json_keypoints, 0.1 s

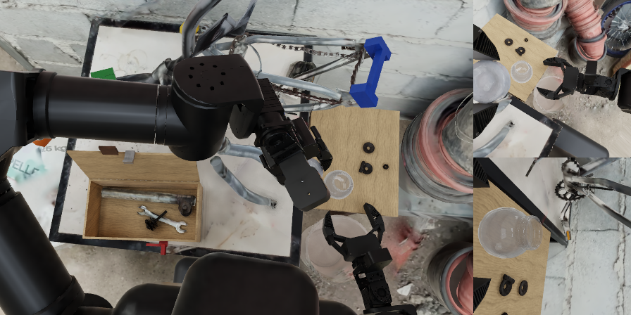R 282 -255 44, 92 29 -26, 29 -96 -1, 94. L 298 -106 340, -13 -42 -90, -50 81 -31, 51. Camera 155 13 1051, 22 2 -98, 9 -100 0
{"right": {"points": [171.6, -288.9, 75.0, 265.3, -199.9, 43.9, 299.1, -309.2, 43.2]}, "left": {"points": [314.1, -55.3, 447.7, 280.7, -77.2, 329.0, 316.2, -134.8, 351.0]}}

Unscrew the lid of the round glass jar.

{"right": {"points": [182.2, -293.7, 81.7, 266.6, -197.3, 46.7, 312.1, -301.5, 54.8]}, "left": {"points": [313.9, -55.3, 447.5, 290.8, -93.7, 335.2, 305.8, -118.0, 344.5]}}
